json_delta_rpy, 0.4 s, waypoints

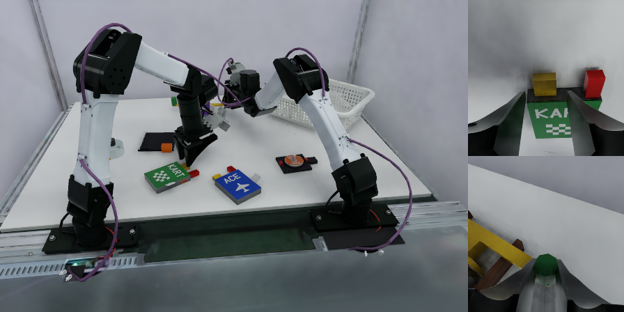R 624 -54 54, 91 38 -14, 38 -92 0, 22. L 268 95 32, 4 -9 -99, -88 -48 1, 45. Camera -575 52 607, 82 -9 -56, -11 -99 0

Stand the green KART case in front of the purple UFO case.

{"right": {"grip": 0.00}, "left": {"position": {"x": 0.7, "y": 0.9, "z": -17.8}, "rotation": {"roll": 0.0, "pitch": -0.6, "yaw": 0.0}}}
